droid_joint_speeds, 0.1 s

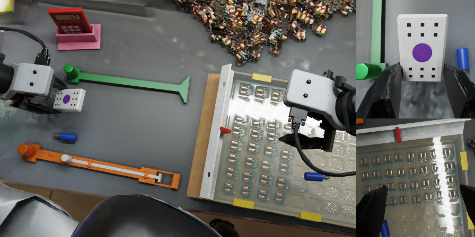R joints -83 -53 65 16 30 20 75, 312 -75 142, -11 48 -87, 98 20 -2, 78. L joints 13 94 -24 26 -48 -37 -59, 167 305 55, 21 -58 -79, -95 -32 -1, 42. Camera 100 17 724, 20 11 -97, 47 -88 0

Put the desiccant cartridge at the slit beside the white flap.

[-0.03, 0.05, 0.02, 0.09, -0.04, -0.09, 0.07, 0.00, 0.09, -0.08, 0.24, -0.30, 0.22, 0.20, 0.14, 0.63]
